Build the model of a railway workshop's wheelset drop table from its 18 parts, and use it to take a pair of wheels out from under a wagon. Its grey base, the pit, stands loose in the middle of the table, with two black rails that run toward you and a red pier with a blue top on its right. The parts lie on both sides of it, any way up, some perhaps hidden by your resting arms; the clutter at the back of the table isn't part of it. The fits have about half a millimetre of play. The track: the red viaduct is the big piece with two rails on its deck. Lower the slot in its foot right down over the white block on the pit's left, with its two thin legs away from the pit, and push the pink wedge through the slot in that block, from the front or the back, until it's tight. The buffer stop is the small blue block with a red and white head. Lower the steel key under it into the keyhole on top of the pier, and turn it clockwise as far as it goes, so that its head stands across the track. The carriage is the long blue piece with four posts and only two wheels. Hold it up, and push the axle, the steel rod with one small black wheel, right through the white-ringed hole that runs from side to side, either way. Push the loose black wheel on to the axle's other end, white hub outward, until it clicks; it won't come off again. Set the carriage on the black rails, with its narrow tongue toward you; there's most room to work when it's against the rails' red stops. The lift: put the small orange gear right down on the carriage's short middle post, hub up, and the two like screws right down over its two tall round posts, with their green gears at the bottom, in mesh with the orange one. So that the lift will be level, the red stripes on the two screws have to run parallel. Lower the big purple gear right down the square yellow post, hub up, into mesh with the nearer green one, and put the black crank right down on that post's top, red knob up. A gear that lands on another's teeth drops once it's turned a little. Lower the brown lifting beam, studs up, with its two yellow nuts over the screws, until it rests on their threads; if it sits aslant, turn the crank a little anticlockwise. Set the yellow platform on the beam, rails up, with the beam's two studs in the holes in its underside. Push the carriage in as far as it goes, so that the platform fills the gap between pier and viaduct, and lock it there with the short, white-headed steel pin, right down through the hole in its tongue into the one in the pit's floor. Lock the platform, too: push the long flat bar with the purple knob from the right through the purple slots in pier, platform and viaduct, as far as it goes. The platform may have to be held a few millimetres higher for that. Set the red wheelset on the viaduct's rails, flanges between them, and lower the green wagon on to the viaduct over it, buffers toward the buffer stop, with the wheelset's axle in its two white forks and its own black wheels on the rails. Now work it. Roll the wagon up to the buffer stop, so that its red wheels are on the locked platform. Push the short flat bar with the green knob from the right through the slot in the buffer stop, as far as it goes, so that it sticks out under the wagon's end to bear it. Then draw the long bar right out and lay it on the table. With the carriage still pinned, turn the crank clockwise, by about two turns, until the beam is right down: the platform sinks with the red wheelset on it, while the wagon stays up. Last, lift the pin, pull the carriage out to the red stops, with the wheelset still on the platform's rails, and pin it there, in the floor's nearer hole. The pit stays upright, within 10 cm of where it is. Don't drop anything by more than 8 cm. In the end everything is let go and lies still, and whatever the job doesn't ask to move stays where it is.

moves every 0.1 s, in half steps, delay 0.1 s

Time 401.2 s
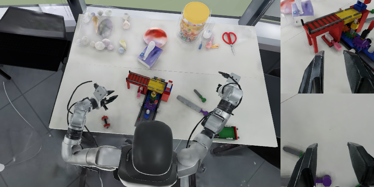C566 R611718345531587540585494447041e578681294 L477708338572537559563501422024e434700270

R482512478500456504500
R475512472503456506500
R467516465505454506500
R462512463507454505500e543506422
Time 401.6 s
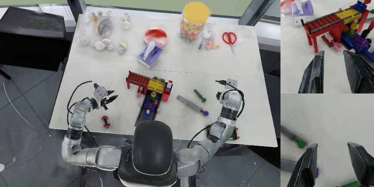C566 R610723339520589542595492471041e585684285 L477708338572537559563501422024e434700270

R458514460509456507500e538498414
R454514458509456509500
R460506478511470509500
R466492485514476505500
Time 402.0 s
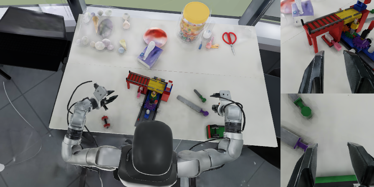C566 R604731328506591541600494497041e591686271 L477708338572537559563501422024e434700270

R474490484514482503500
R480494476512482503500
R483484490514486503500
R490480497514490501500
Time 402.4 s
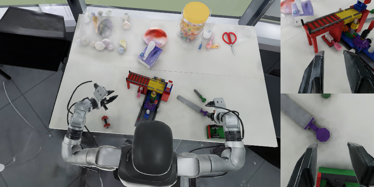C566 R598736321498591541599497511041e592686263 L477708338572537559563501422024e434700270

R497482508514494501500
R503486512514498499500
R507488515512500499500
R507490513512500497500
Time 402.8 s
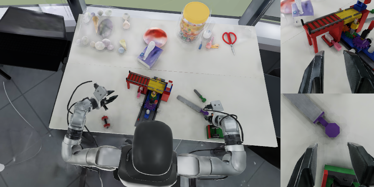C566 R595737319494590543599499517041e593686260 L477708338572537559563501422024e434700270

R511492511510500497500
R509494509510500497500
R511492511510502497500
R513488511508502497500
